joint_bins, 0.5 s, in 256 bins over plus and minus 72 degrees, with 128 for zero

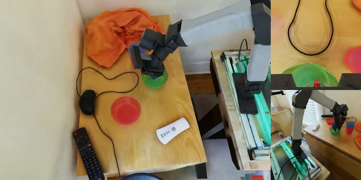R joints -10 113 77 -33 -9 -22, 398 -62 23, 37 8 -93, 23 -97 0, 28. Camera 456 365 694, 3 -46 -89, -100 -6 0

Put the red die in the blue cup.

128 128 128 128 128 128 95
